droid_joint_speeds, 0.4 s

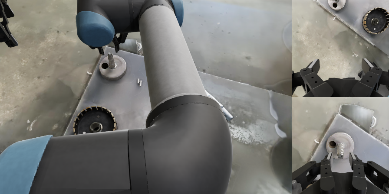R joints -143 -53 74 -112 -90 -8, 498 207 121, 0 -1 -100, 71 -71 1, 35. L joints -203 -118 117 -89 -90 18, 325 338 309, 0 -1 -100, -65 -76 1, 85. Camera 144 -141 784, 37 22 -90, 52 -86 0

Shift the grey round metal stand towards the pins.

[0.00, 0.01, 0.01, -0.02, 0.00, 0.00, 0.57, 0.00, 0.00, 0.00, 0.00, 0.00, 0.00, 0.00]
